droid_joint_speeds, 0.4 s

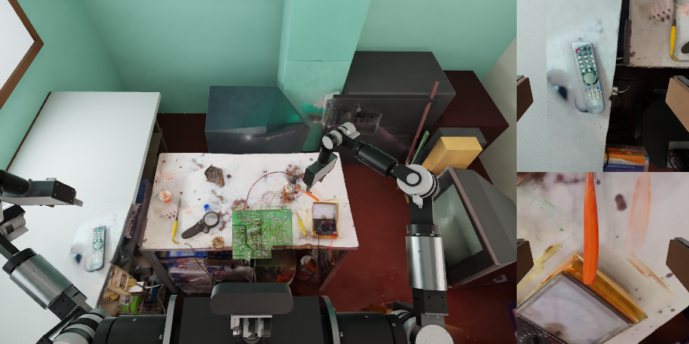R joints 21 87 -40 -51 132 76 -6, 601 -274 112, 0 1 -100, 66 -75 0, 74. L joints -35 43 -37 -100 -120 135 -71, 345 546 422, 28 0 -96, 1 -100 0, 74. Camera -83 3 1212, 56 -3 -83, -1 -100 2

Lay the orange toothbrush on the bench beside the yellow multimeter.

[-0.09, 0.08, -0.03, 0.08, 0.00, -0.03, -0.08, 0.00, 0.00, 0.00, 0.00, 0.00, 0.00, 0.00, 0.00, 0.00]
